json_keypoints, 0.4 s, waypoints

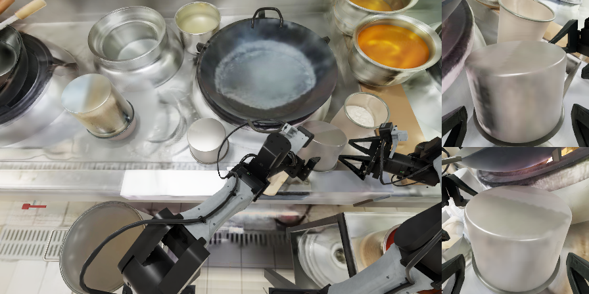R 408 -344 131, 51 78 -35, 69 -62 -38, 96. L 408 -209 137, 49 -78 -39, -77 -60 23, 96. Camera 152 -2 709, 42 5 -91, 2 -100 -5
{"right": {"points": [346.5, -438.6, 172.9, 367.7, -308.7, 152.4, 447.7, -380.2, 108.9]}, "left": {"points": [349.1, -115.7, 183.9, 363.5, -243.7, 149.7, 452.4, -174.1, 123.3]}}

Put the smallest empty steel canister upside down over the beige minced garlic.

{"right": {"points": [356.3, -436.9, 146.1, 374.3, -305.3, 134.0, 457.2, -372.3, 87.6]}, "left": {"points": [364.0, -129.9, 173.1, 374.6, -259.1, 140.2, 465.1, -189.7, 109.0]}}
